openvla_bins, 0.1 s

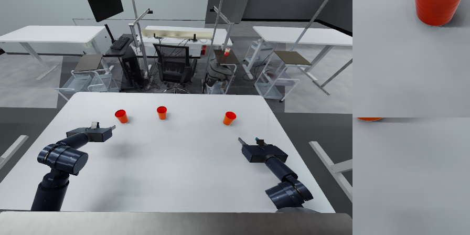R 410 126 679, 0 -37 93, 100 1 0, 92. L -400 55 680, 0 -20 98, 100 2 0, 86. Base. Head 0 52. Camera 675, 1 -62 -79

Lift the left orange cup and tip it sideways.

128 128 128 128 128 128 252 130 113 138 117 127 129 238 128 128 128 128 128
